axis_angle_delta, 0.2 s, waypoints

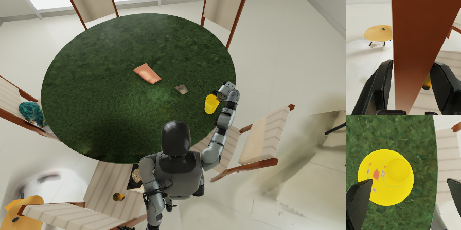R 398 -256 178, 37 -14 -92, -64 -76 -14, 81. L -294 296 42, 23 92 -31, 97 -22 9, 40. Camera -175 7 1029, 48 3 -88, 1 -100 -2

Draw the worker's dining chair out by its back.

right position: 0.0 0.0 0.0; rotation: -0.20 -0.44 0.88 0.2; gripper: 8.2
left position: -2.9 -2.2 0.4; rotation: -0.20 0.27 0.94 6.8; gripper: 0.0
